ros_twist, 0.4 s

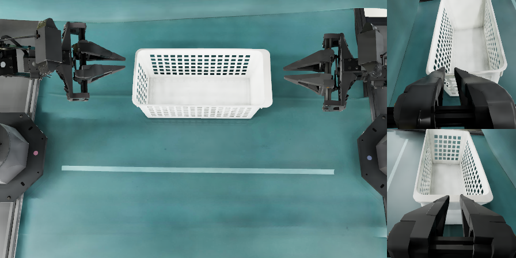R 154 -186 164, 9 96 -27, 99 -7 7, 13. L 174 178 167, 15 -93 -35, -97 -7 -22, 11. Camera -160 10 818, 28 1 -96, 1 -100 -1

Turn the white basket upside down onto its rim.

right_twist: {linear: {x: 0.018, y: -0.002, z: -0.025}, angular: {x: -0.01, y: 0.15, z: 0.10}}
right_gripper: {position: 0.009}
left_twist: {linear: {x: -0.003, y: 0.006, z: -0.016}, angular: {x: -0.12, y: 0.33, z: -0.09}}
left_gripper: {position: 0.009}
